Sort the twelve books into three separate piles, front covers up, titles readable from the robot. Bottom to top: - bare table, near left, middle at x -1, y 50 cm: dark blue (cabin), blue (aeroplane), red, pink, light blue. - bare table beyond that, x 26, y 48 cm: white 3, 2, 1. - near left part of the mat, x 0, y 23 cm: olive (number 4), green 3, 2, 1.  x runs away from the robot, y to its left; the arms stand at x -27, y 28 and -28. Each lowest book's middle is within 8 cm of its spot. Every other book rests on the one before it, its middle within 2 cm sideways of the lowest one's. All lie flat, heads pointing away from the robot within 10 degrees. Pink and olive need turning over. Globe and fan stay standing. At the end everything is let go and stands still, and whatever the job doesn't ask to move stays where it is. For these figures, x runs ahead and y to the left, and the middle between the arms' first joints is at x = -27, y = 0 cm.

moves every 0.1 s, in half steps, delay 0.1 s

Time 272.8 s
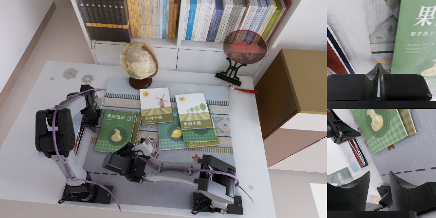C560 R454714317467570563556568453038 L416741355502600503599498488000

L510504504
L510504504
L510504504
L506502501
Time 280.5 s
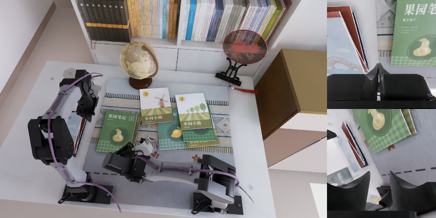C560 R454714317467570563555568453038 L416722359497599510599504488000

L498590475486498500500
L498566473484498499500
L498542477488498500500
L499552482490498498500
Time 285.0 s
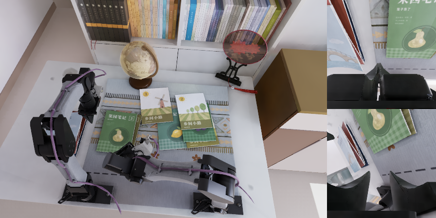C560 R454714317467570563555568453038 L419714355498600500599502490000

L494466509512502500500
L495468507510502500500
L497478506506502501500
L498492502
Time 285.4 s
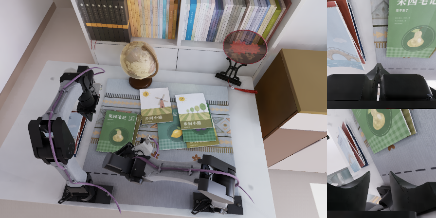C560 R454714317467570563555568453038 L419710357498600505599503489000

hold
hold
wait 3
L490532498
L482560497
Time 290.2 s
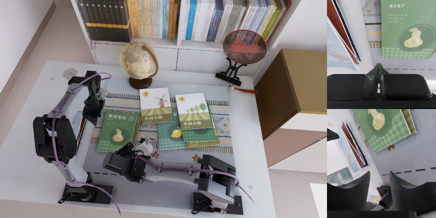C560 R454714317467570563555568453038 L423715354496600500599504489000

L494466513512500498500
L494470511511500498500
L494470511511500498500
L494470511511500498500
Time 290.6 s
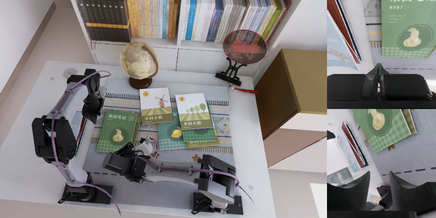C560 R454714317467570563555568453038 L423714354496600501599504489000

L494474509509502497500
L495482505506502499500
L498494502
hold
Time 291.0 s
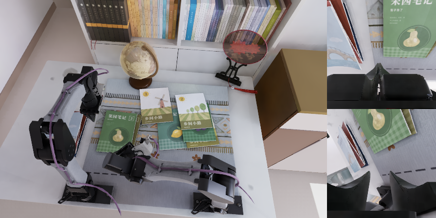C560 R454714317467570563555568453038 L423710356497600505599504488000

hold
hold
L494530499499500494500
L486560498500500490500
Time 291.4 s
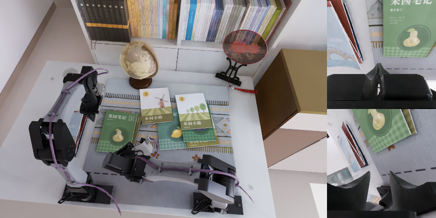C560 R454714317467570563555568453038 L422711356498600506599503488000

L484570489496500489500
L485582477491502492500
L487588482493502495500
L489582480490502498500
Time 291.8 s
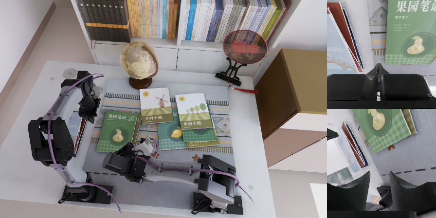C560 R454714317467570563555568453038 L419721357502600509599499489000

L498580477488502498500
L505580481488502498500
L508582477486502500500
L508570475486502500500
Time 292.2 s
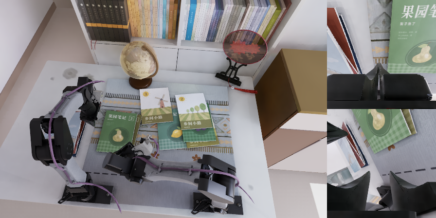C560 R454714317467570563555568453038 L418729357502599510599499489000

L508562475486500500500
L508556479488500500500
L508556477488500500500
L508554475486502500500
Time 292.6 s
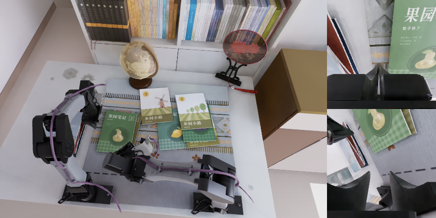C560 R454714317467570563555568453038 L418734357502599510599499489000

L508548475486502500500
L508548477488500500500
L508548477488500500500
L508550477486500500500
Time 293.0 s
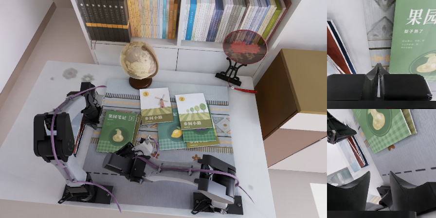C560 R454714317467570563555568453038 L418736357502599510599499489000

L508546475486502500500
L508540475488502500500
L508534475488500500500
L508532477488500500500
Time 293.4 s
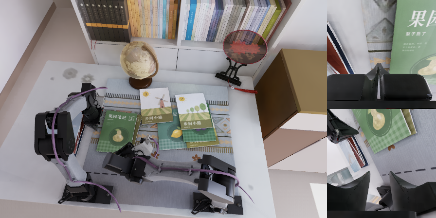C560 R454714317467570563555568453038 L418738357502600509599499489000

L508532477488500500500
L508532477488502500500
L505526481490500500500
L504516488
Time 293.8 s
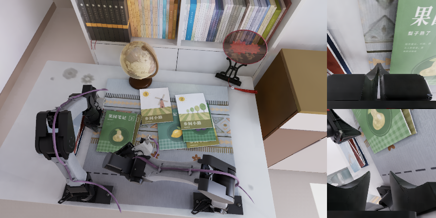C560 R454714317467570563555568453038 L418741354502600504599498489000

L503506496
hold
hold
L500504500
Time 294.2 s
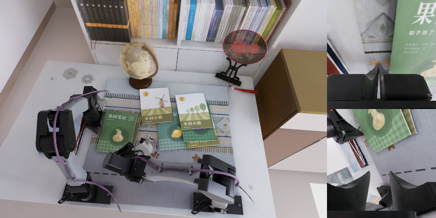C560 R454714317467570563555568453038 L419742354502600504599498489000

L500506500
L500506500
hold
hold
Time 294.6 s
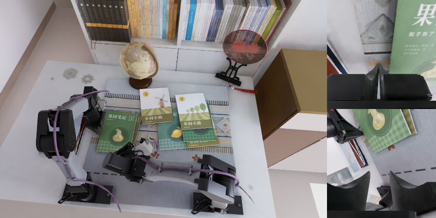C560 R454714317467570563555568453038 L419742354502600504599498489000

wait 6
L511502498
L523500496
L521498495
L529498495
L535494494499500492500
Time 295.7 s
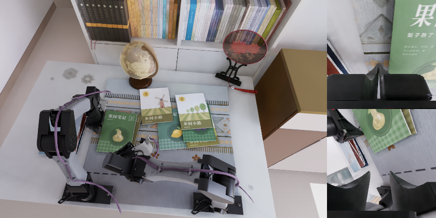C560 R454714317467570563555568453038 L419742354498600504599503489000

L540492492500500490500
L535492494500498488500
L532496493500498488500
L534492493500498490500
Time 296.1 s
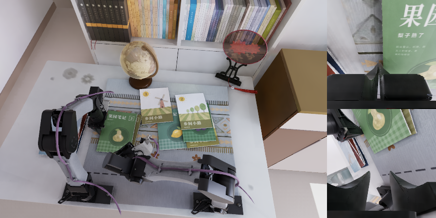C560 R454714317467570563555568453038 L422742354498600504599503488000

L537490494500498490500
L539490494500498488500
L529490495500498490500
L523494496500498490500
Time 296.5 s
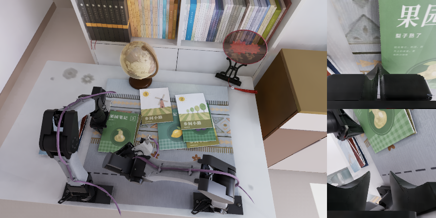C560 R454714317467570563555568453038 L425742354498600504599502488000

L519496495502498490500
L519496495502500490500
L500500500500500500500
hold
L500498500
L500496500
L500494500
L500494500
L500494500
L500494500
L502494500
L500494500
L500494500
L500494500
L500494500
L500494500
L506494499
L512492500
L512492500
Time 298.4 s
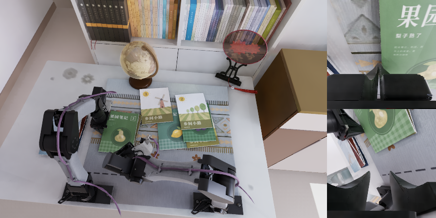C560 R454714317467570563555568453038 L425742354497600504599503488000

L510492500
L508492499
L508492499
L500500500500500500500
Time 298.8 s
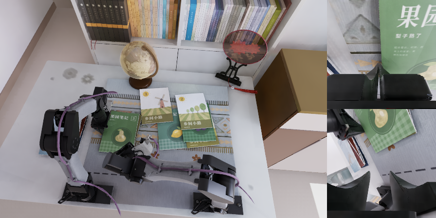C560 R454714317467570563555568453038 L425742354496600504599504489000

L500500500
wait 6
L503500496
L507500497
L507500497
L505498497
L505498497
L504498499
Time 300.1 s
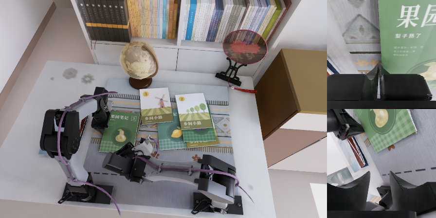C560 R454714317467570563555568453038 L425742354496600504599505488000

L500500500500500500500
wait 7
L486492502
L473482504
L469458505
L465434515
L470394532512500500500
L478362545520502501500
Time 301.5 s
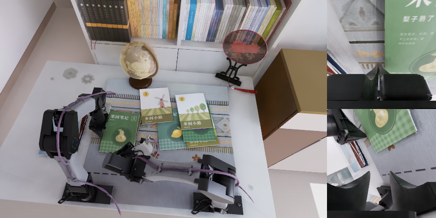C560 R454714317467570563555568453038 L423737349496600494599503488000

L484366546522502502500
L485384542522502502500
L485400532516502501500
L485404528514500502500
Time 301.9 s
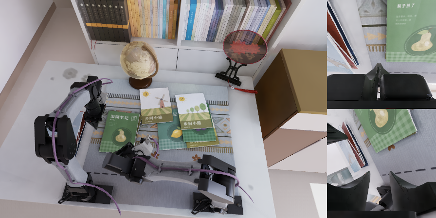C560 R454714317467570563555568453038 L423720351497600497599503488000

L485426528516500501500
L485452528518500501500
L485468520514500502500
L483470517514500502500
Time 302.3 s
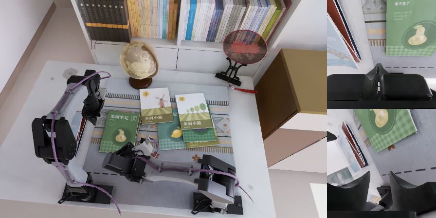C560 R454714317467570563555568453038 L423715353497600499599503488000

L483470517514500502500
L483470517514500502500
L485474516512500502500
L488482510508500503500
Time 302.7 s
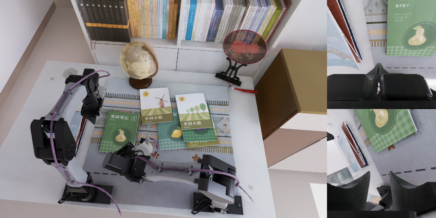C560 R454714317467570563555568453038 L422712354497600503599503488000

L493494505
L496500501
L496500499
L496500499
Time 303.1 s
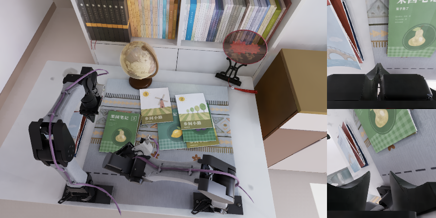C560 R454714317467570563555568453038 L422711355497600505599504488000

hold
hold
hold
hold
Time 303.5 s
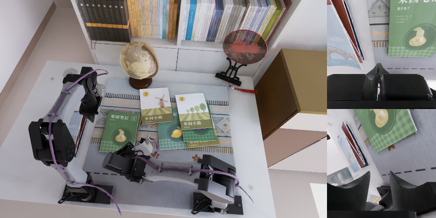C560 R454714317467570563555568453038 L422711355496600504599504488000

hold
R510504528503498496500
R517508556505496495500
R526512577506492491500
R534524577504488487493
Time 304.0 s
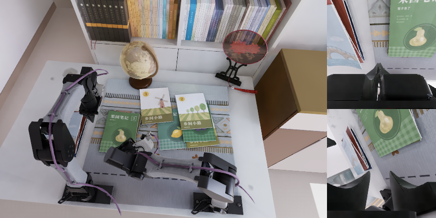C560 R456713326467568566553571453038 L422711355496600504599505488000

R537532569505484485493
R536534565503482482500
R534536562503480482495
R530536564503480482495
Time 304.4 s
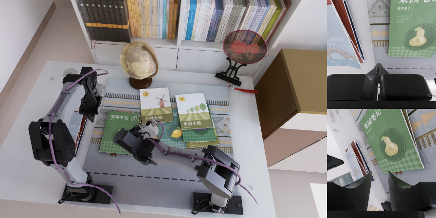C560 R461713341468566568557571458030 L422711355496600504599505488000

R530544562501480480500
R526552561499480480494
R522550566499480482495
R515538569500480486500
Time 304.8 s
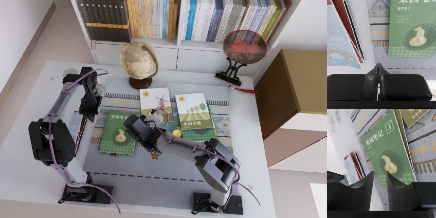C560 R468717354470567568563567462022 L422711355496600504599505488000

R508524576502480490495
R503516578503480492495
R503516580503482492500
R505520578504482490500 L527504494504492499514
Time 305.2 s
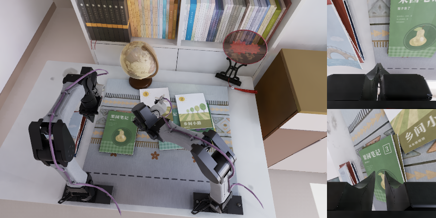C560 R472719369470567568568565466018 L422711355496600504599504488001

R505520580503482492500 L557506489507482497510
R505518580503482492500 L578510480509474495506
R507518580503484492493 L585514477511470494505
R509518581503484494493 L579516476511466492506
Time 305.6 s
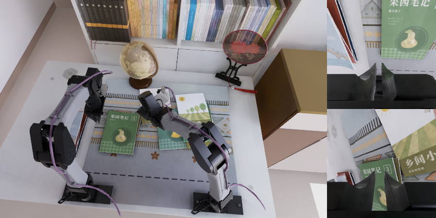C560 R476720382470566568571563470015 L431711354497599510600503496011

R512522577503484494495 L573516475510464491500
R516526576501484492500 L566516478510464489506
R516526576499484492500 L561518484512464490506
R516526576501484492500 L557518485512466490500
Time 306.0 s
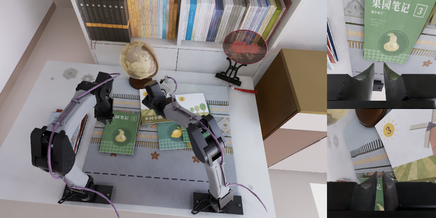C560 R480721396470566569574562473009 L442712353501598518599497512020

R518524576501484494500 L555516487510466487505
R522526575501484494500 L551516488510468487505
R524526575501486494500 L548516490510468487500
R527526573501486494491 L546516489510470486500
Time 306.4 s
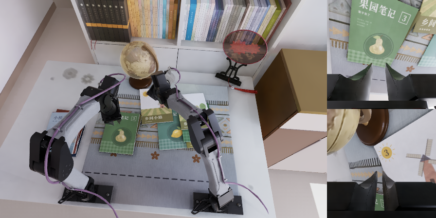C560 R486722410470565570576560477009 L450712354504596527596489525025

R527526571501486496491 L544518491510470486500
R529526572501486496500 L542518491509470485500
R515526545500486498500 L548518494511468482508
R501524520498488498500 L553518497514464478508
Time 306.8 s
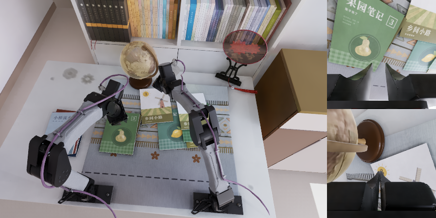C560 R493723422471565570578559479000 L458713356509593536590477537028

R488524500498488500500 L553518497514462474507
R482520499498490502500 L553520497513462472500
R480522497498490502500 L549520496511462469505
R482520497498492502500 L547522496509462469500
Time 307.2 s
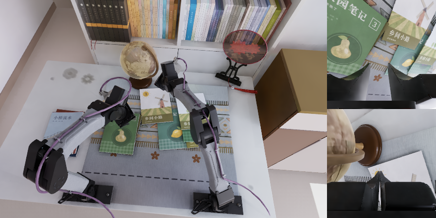C560 R493724423469565569579558480000 L468713359517586549578458547036

R486520498498494500500 L543522495509464469505
R490512500 L541522495509464467500
R494502501 L539522494508466465505
R498496502 L535522494505468466500
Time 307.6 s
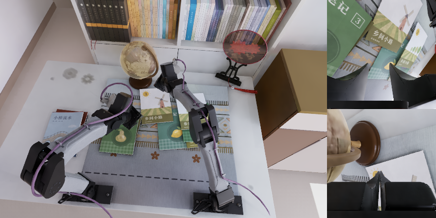C560 R492727423468566568579558481000 L476713362523576560559440553042

R498494502 L522522489502476476500
R498496502 L518522487502480478500
L518520489504482478500
L518520489503484480500
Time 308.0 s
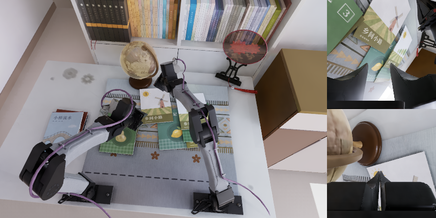C560 R492726423468566568579558482000 L481713363527569567543429556044

L510522486498488486500
L510522486498488486506
L512522486501488484506
L517524485501488482500
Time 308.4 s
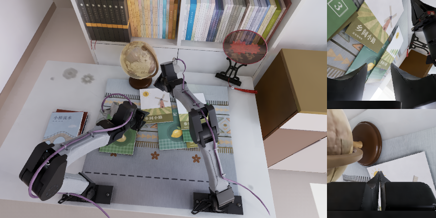C560 R492726423468566568579558482000 L483712364530564571532424556049

L513526484501488482500
L507526483498492489500
L501530482494496497500
L499526484
